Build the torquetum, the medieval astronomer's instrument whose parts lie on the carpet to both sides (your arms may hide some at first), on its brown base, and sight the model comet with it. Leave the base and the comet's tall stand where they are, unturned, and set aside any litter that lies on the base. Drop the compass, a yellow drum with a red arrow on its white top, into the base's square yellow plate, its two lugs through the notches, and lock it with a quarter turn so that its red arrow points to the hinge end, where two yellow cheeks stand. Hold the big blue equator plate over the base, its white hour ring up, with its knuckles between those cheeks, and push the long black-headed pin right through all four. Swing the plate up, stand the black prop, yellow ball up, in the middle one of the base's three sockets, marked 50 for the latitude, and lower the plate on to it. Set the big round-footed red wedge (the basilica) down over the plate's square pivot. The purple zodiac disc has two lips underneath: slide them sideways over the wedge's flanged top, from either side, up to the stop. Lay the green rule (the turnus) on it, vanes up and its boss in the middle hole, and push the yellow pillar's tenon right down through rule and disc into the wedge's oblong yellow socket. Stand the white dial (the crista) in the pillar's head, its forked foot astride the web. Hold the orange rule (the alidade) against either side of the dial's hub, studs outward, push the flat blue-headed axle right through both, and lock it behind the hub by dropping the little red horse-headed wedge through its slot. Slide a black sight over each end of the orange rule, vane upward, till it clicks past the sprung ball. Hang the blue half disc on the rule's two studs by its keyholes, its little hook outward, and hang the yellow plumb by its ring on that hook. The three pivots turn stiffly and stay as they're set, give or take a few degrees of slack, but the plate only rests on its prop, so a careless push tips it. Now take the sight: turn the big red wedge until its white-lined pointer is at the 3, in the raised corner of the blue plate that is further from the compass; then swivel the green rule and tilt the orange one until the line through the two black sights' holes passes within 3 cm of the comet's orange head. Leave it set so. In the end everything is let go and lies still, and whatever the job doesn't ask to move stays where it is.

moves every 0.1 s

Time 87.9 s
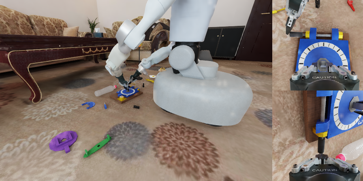C524 R476609527434575496442445439002e604505536 L480606492533587536574500433021e495495396

R505501495
R505501494
R505501495
R504501496
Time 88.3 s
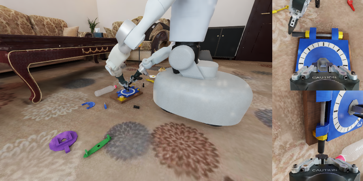C524 R477609526433575496442445439002e605505535 L480606492533588536574499433021e495495396

R504501496
R504501496
R503501497
R503502497
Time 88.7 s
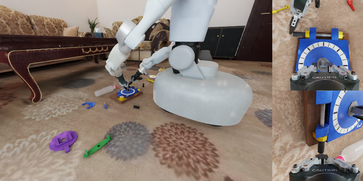C524 R478609526433574496442445439002e606505536 L480606492533587536574499433021e495495396

R502502497
R502502497
R502502497
R502502497
R502502497
R502502497
R506491504 L500500500500500500511
R509480511 L500500500500500500511
R519469520497503497500 L496489495500500500508
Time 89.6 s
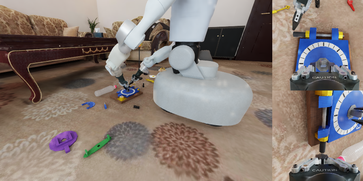C524 R483606526436577495441446440002e611503538 L481606492533588535574499433030e495495395

R525460527495508495500 L492478490
R537467527493513491500 L489464488505505502500
R548478519491517488500 L490454490510511505500
R553485516491518488527 L498454492519521511500
